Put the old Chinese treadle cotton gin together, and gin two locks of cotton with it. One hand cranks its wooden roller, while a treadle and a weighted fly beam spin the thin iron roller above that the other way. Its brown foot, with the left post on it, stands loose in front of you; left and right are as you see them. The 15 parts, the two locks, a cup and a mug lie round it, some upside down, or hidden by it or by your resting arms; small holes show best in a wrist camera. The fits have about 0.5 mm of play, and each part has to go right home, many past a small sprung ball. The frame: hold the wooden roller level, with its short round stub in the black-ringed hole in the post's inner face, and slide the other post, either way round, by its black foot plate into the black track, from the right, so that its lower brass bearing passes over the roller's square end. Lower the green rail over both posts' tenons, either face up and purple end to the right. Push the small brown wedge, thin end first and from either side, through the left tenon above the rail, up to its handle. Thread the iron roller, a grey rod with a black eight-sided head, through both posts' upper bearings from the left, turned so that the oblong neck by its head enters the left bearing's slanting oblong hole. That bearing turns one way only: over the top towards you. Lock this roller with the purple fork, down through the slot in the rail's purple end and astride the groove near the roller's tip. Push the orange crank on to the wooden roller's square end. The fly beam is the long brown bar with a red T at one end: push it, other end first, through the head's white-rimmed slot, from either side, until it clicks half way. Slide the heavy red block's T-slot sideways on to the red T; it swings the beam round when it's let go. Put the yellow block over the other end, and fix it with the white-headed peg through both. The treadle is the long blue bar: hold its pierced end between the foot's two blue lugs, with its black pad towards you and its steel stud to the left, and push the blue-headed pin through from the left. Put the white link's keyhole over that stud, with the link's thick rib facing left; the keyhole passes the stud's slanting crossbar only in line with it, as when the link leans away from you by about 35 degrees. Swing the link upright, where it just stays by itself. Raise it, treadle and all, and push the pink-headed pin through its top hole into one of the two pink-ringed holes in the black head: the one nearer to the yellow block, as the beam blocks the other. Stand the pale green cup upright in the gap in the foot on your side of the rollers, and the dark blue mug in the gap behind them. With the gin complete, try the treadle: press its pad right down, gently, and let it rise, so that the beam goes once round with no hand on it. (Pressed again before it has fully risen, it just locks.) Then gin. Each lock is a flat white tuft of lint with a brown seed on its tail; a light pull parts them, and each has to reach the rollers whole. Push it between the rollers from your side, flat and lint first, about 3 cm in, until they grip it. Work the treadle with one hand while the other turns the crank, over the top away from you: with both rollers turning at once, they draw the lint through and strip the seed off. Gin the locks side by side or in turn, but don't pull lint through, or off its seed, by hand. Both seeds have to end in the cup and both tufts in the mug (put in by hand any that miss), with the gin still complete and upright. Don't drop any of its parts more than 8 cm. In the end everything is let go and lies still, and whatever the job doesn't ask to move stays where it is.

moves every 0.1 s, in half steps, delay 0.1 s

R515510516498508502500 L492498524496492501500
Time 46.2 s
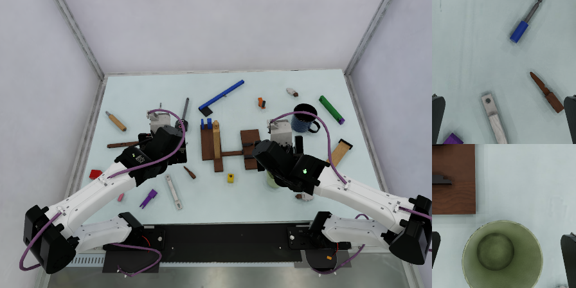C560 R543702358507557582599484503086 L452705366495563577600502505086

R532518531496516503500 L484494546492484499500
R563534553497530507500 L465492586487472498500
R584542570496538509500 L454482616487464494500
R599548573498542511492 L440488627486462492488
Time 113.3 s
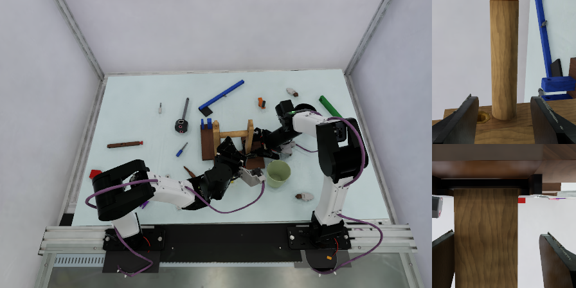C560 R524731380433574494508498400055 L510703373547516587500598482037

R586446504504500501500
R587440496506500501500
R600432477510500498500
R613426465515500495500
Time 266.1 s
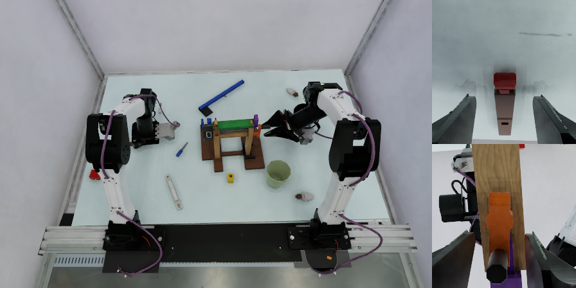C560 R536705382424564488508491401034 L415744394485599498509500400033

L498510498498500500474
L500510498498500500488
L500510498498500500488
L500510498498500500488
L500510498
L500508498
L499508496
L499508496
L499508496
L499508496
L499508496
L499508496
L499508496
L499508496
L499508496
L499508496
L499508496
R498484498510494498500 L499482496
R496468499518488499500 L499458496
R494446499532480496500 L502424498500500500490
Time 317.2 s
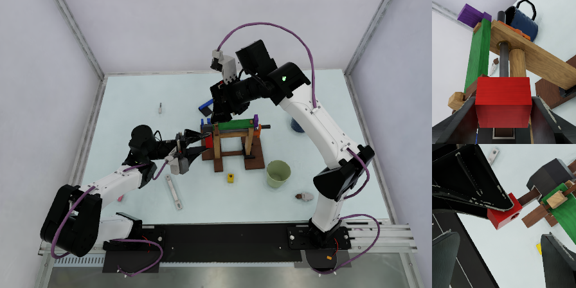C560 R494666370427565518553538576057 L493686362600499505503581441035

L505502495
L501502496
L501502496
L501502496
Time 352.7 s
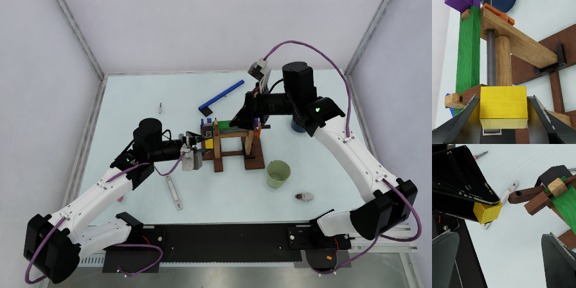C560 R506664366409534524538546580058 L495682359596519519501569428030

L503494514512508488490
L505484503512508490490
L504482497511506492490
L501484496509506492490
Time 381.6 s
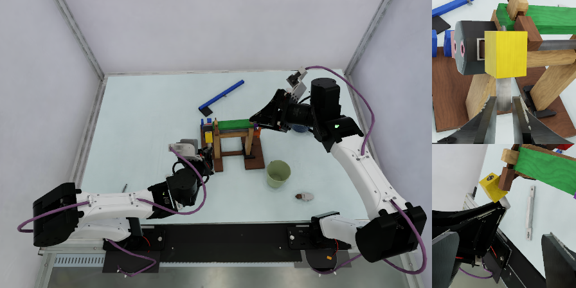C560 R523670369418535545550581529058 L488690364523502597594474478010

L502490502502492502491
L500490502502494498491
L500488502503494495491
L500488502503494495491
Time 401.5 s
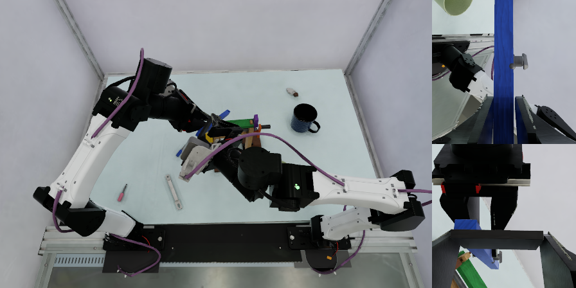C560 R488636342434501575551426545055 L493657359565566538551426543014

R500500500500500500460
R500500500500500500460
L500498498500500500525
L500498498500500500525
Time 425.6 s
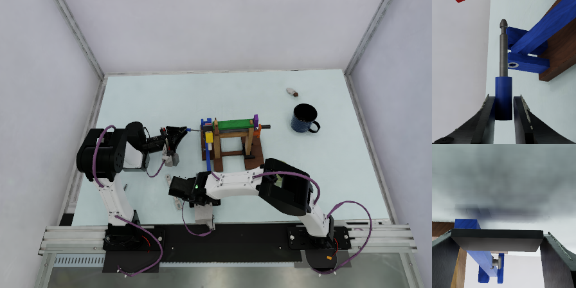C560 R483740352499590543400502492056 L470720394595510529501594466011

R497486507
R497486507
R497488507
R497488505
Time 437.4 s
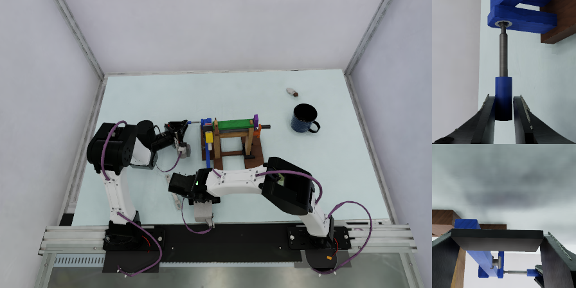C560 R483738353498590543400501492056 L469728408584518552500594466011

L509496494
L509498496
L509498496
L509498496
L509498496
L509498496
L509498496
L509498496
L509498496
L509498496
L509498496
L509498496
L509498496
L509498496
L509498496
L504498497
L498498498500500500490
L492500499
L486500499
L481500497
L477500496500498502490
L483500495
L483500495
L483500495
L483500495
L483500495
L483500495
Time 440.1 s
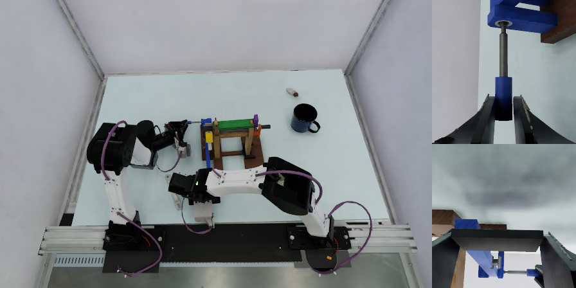C560 R483738353498590543400501492056 L469728408583518552500594466011

L485500495
L494498491
L502496489
L506498489
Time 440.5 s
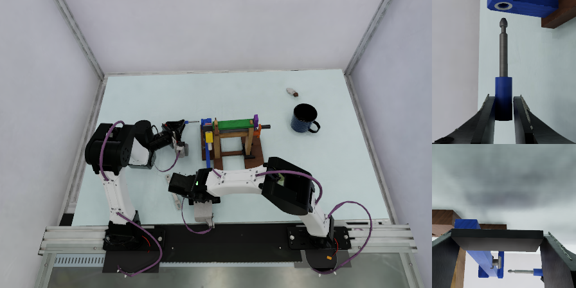C560 R483738353498590543400501492056 L466728409582519553500594466011

L505500493
L504500497
hold
hold
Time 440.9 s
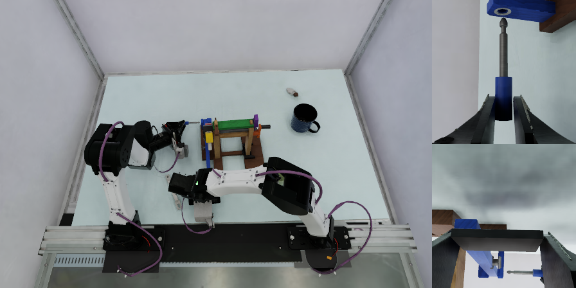C560 R483738353498590543400501492056 L467728408583519552500594466011

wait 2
L506500501502498500490
L511500502
L509500502
L505500503
L503500506
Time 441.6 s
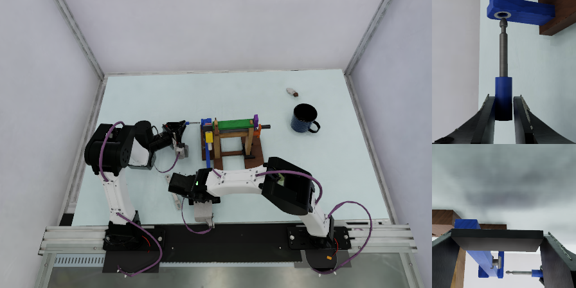C560 R483738353498590543400501492056 L467728407583519552499594467011

L501500506
L501500506
L499500506
L499502506
L499504504
L498506502
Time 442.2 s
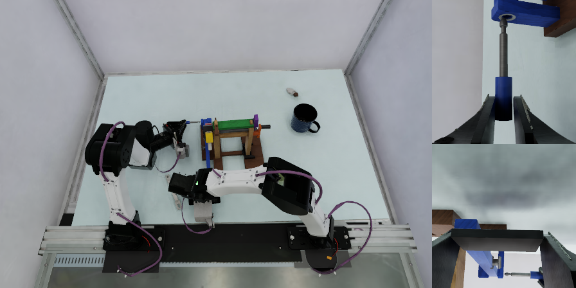C560 R483738353498590543400501492056 L468727408583518553500595468011

L498508500
L500510498
L500510498
L500508498
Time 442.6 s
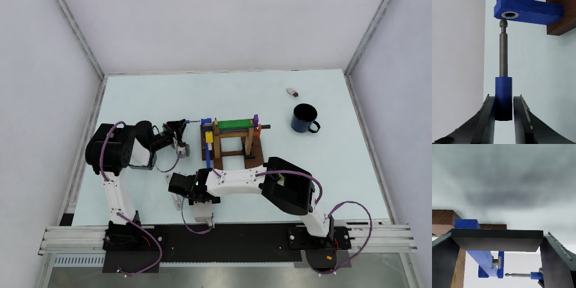C560 R483738353498590543400501492056 L467727408582518554500595468011

L500504498
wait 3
L504502499
L506502499
L510502498
L512502500
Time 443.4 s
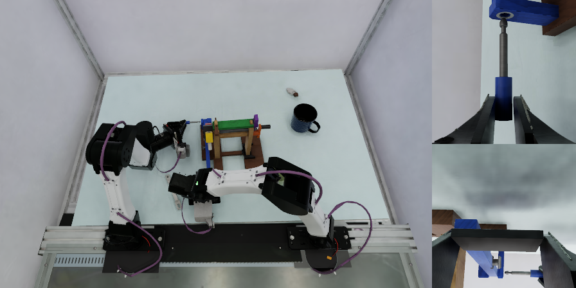C560 R483738353498590543400501492056 L468728408583518553500595467011

L512500500
L511500502
L509500502
L506500501
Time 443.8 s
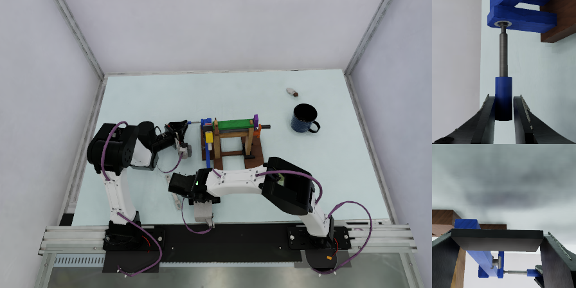C560 R483738353498590543400501492056 L469728408582518553500595467011

L504500501
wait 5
L506500501
L511500502500498500490
L513500504
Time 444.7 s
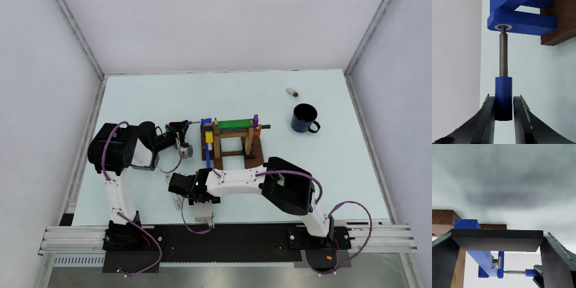C560 R483738353498590543400501492056 L470728408582518554500595467011

L515500503
L509500502
L505500503
L505500503
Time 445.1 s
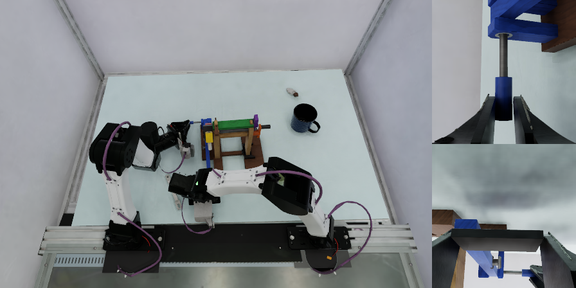C560 R483738353498590543400501492056 L471728408582518554500595468011

L505500503
L505500503
L505500503
L505500503
L505500503
L506500501
L504500501
L504500501
L504500501
L504500501
R498510502504500499490 L508500501504502499490
R498520502508500501490 L510498498506502501490
R498520502508500501516 L518498499508502501490
R501516504508500499516 L524498500506502501490
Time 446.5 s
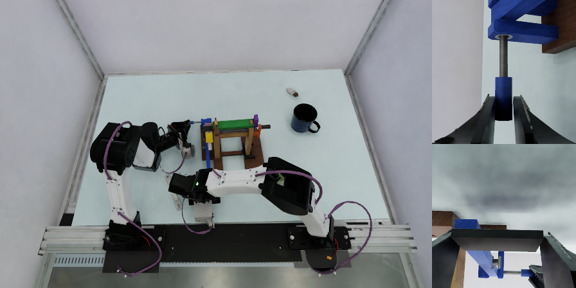C560 R483739353497590544400501492056 L473728408582518555500595469011

R500500490506502499515 L522498500498502500490
R498492478 L518496501492502499490
R499488474 L510498500487500498490
R501484473 L510498498487500498490
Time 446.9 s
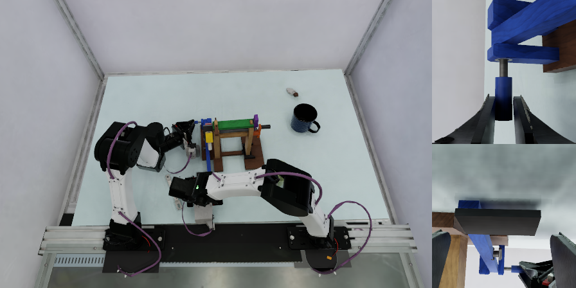C560 R483739350498589546400502492071 L476728409582517555500595469011

R504478479 L512498500489500498490
R503476483 L512498500492502499490
R501476486 L510498498492502499490
R500480490 L508498499492502499490
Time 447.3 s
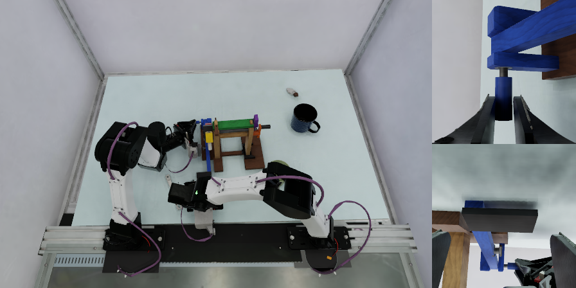C560 R484737347499589546400502492071 L477728409582518555501595468011

R499486494 L514496497496502499490
R498488498 L518496497500504500490
R496488501 L522496496502506500490
R494488501 L517496495502506500490
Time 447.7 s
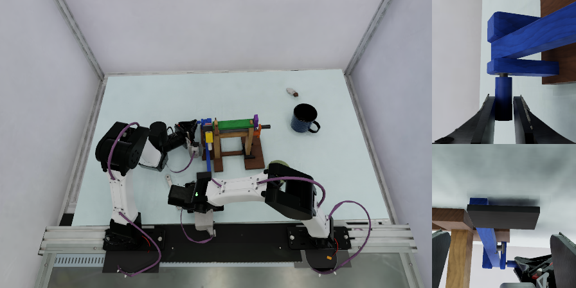C560 R484736346499589546400503493071 L479728409581519555501594467011

R494488501 L511496494502506500490
R494488501 L511496494502506500490
R492490501 L511496494502506500490
R492492501 L511496494502506500490
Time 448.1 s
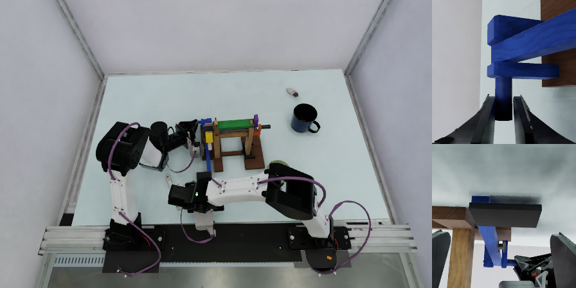C560 R484736346499589546400503493071 L479728409581519555501594467011

R492494501 L511496494502506500490
R492496501 L511496494502506500490
R494496501 L511496494502506500490
L511496494502506500490
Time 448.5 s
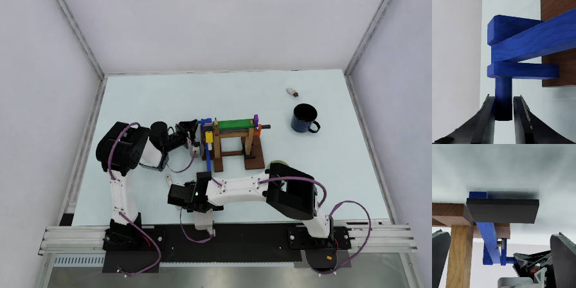C560 R484735346498589546400502493071 L479728409581519555501594467011

L511496494502506500490
L511496494502506500490
L511496494502506500490
L511496494502506500490
L508498497502504500490
L502500500500502500490
L502498500500502500516
L504498499500502500516
L504498499500502500514
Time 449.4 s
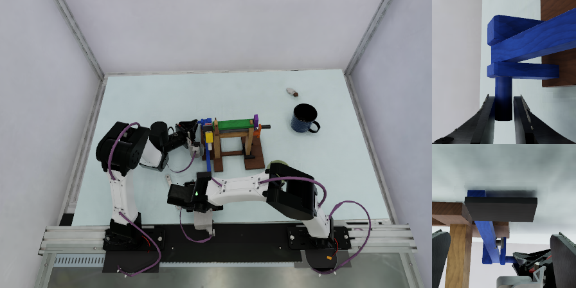C560 R484735346498589546400502493071 L480728409582519555500594467018

L494498503
L487496506
L485496507
L489496506
L479490488
L470484469
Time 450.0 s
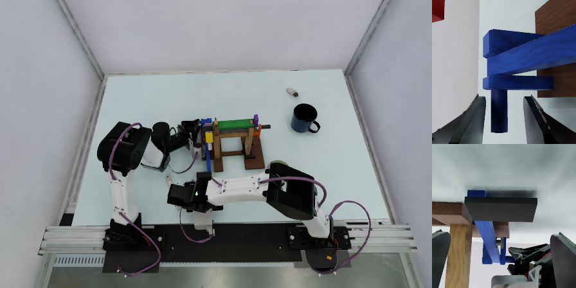C560 R484735346498589546400502493071 L481729408582519554500594467026

L459478445500498500500
L458464428500500498500
L463466434489500496500
L470472449480498491500
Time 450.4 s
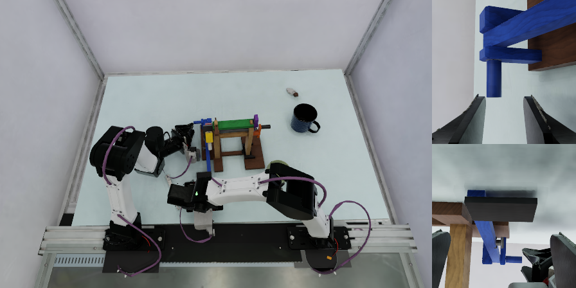C560 R484735346498589546400502493071 L475727402580521556501593465026

L481488463468494490500
L486508468457492490500
L491522471449492489500
L491528475447488489500
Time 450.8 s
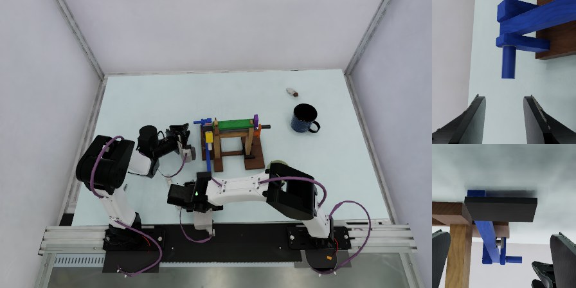C560 R484735346498589546400502493071 L472724398579524556507588452026

L491522483449486489507
L490512492453484490507
L493506493455482490508
L492506491458482492500
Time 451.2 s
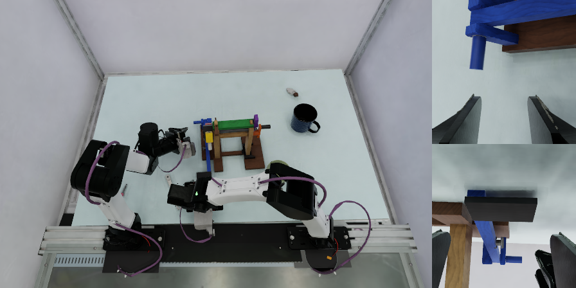C560 R484735346498589546400502493071 L471727397578533554513576436033

L494506487456482492506
L491506485456482492500
L493504485456480492505
L493502483458480494500
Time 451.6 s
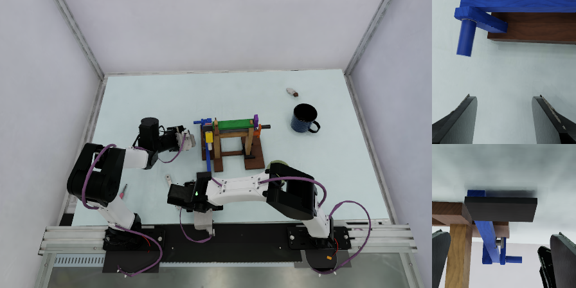C560 R484735346498589546400502493071 L469728397574542553523558422039

L492502481458478494505
L494500479458480494500
L496498476458478494506
L495496474458478494500
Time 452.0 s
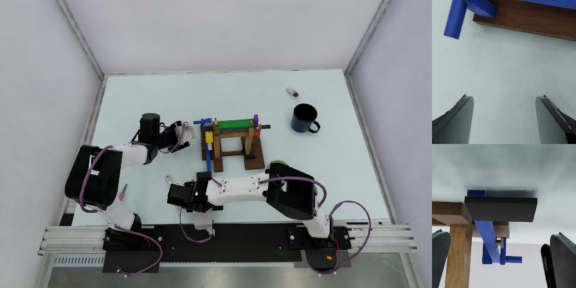C560 R484735346498589546400502493071 L467730396570549552532543416044

L495494471456478494506
L494494469457476496500
L492492467457476496506
L491494463455474496500
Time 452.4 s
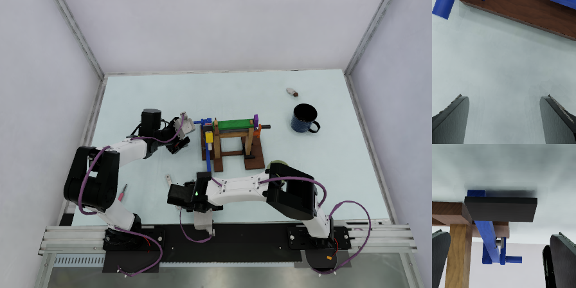C560 R484735346498589546400502493071 L466730394566558548542524413051

L490494459453472497505
L490492457453470497500
L490492455453470499505
L489492453453468499500
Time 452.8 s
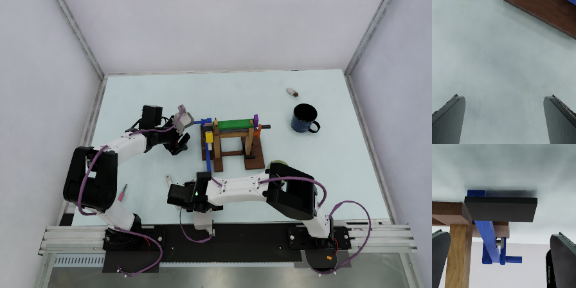C560 R484735346498589546400502493071 L464731390560567543555504416056

L487490454453468501500
L487492452453466501500
L485494452454466502500
L485498450452466503500
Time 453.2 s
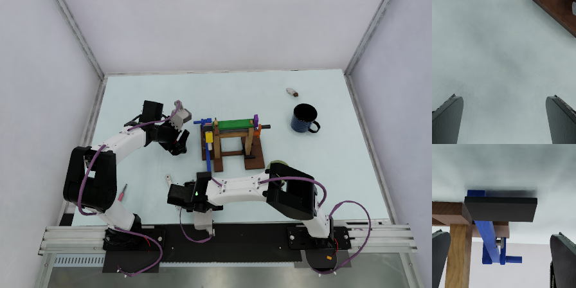C560 R484735346498589546400502493071 L461731385553577536569485429059

L484500448452464505500
L484502448450464505500
L482508446449464508500
L482510446449464508500
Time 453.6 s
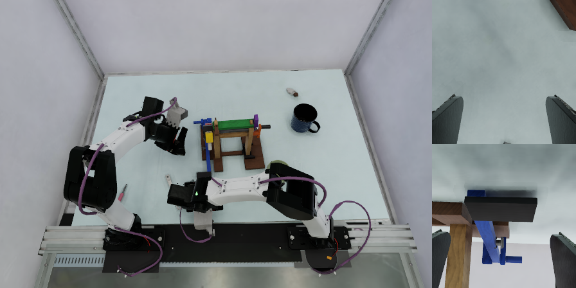C560 R484735346498589546400502493071 L459730379547584527580473446059

L482510446451462509500
L484508444451462511500
L482506446452462513500
L482506448452462513500
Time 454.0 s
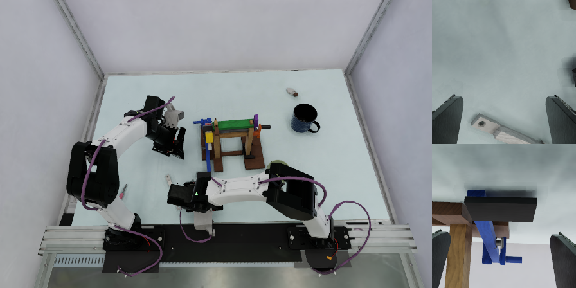C560 R484735346498589546400502493071 L457731373540590516589467467059

L480506449452462515500
L480506447452460515500
L482504459464470513500
L486502468477482508500
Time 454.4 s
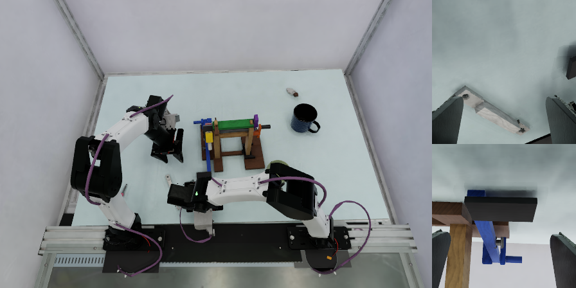C560 R484735346498589546400502493071 L455733368533594504594468489059

L490500477487490506500
L491498485492496503500
L492498487494498503500
L494498487494500503500
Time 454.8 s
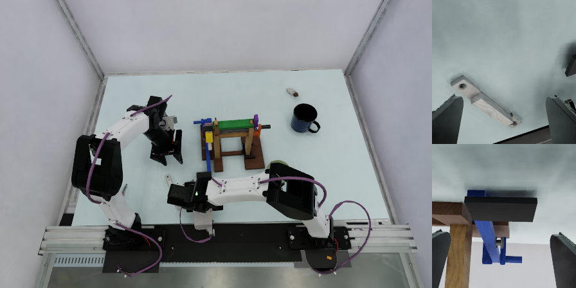C560 R484735346498589546400502493071 L455733367531595503595469494059

L494498489
L495498493
L497498496
hold
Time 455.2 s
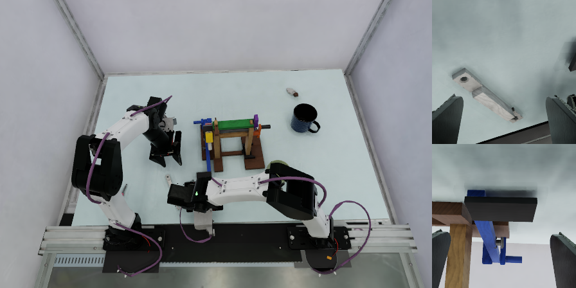C560 R484735346498589546400502493071 L454733365530595500595470495059

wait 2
L497502492491490504500
L493502483479478508500
L489506476470470514500
L486510468462464517500
